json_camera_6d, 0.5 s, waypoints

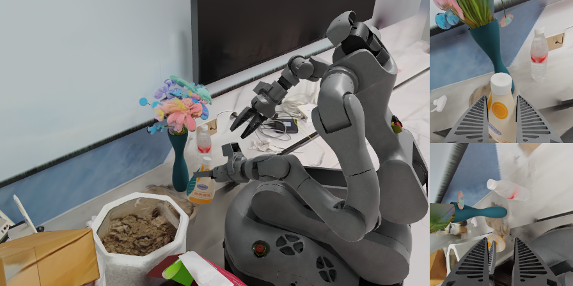R 92 -44 1685, -66 71 23, 66 42 62, 55. L -41 114 1622, -61 12 78, 78 -9 62, 61. Camera 1180, 0 -83 -56
{"right": {"position": [0.092, -0.044, 1.685], "rotation": [-0.345, -0.559, 0.754, 0.665, 0.421, 0.617], "gripper": 0.055}, "left": {"position": [-0.041, 0.114, 1.622], "rotation": [-0.140, -0.989, 0.039, 0.778, -0.085, 0.623], "gripper": 0.061}}

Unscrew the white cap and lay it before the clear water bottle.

{"right": {"position": [0.063, -0.003, 1.663], "rotation": [-0.341, -0.392, 0.854, 0.815, 0.328, 0.477], "gripper": 0.056}, "left": {"position": [-0.006, 0.109, 1.673], "rotation": [0.130, -0.961, 0.244, 0.852, 0.234, 0.468], "gripper": 0.020}}
